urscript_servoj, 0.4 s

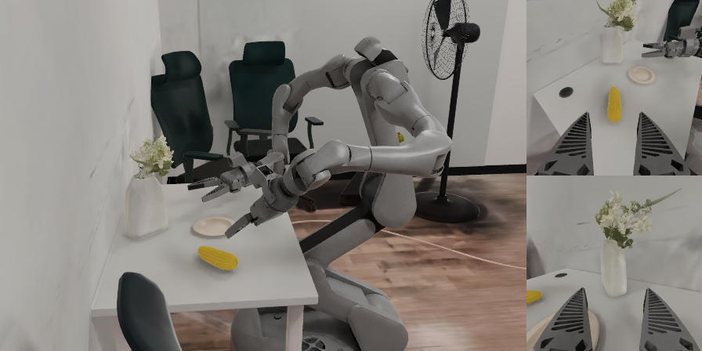R joints -10 -51 -121 -107 55 35 -50, 589 -49 100, 91 39 -16, 39 -92 0, 118. L joints 108 70 -41 -102 -35 30 -64, 459 385 161, 45 -55 -71, -78 -63 0, 99. Camera 566 1778 829, -11 -93 -34, -99 12 0
servoj([-0.1744, -0.8981, -2.1169, -1.8757, 0.9570, 0.6166, -0.8657]) # right
rq_move(4) # right
servoj([1.8827, 1.2201, -0.7242, -1.7781, -0.6119, 0.5202, -1.1245]) # left
rq_move(45) # left

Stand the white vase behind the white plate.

servoj([-0.1774, -0.9104, -2.1159, -1.8876, 0.9539, 0.6052, -0.8657]) # right
rq_move(0) # right
rq_move(42) # left
